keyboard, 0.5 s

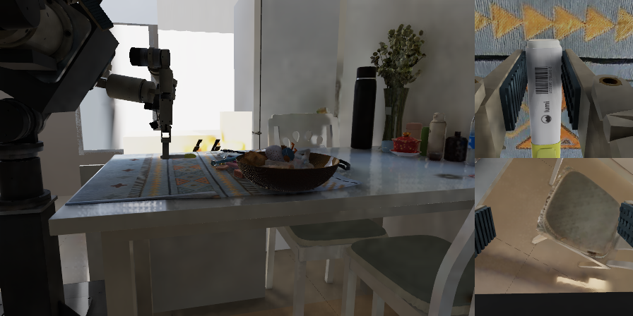R -164 -124 449, 55 83 12, 63 -32 -71, 76. L -241 165 1016, -4 100 -1, -25 0 97, 22. Camera 214, 0 17 99, 100 0 0

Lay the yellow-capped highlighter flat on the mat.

L> a2 e1 x11
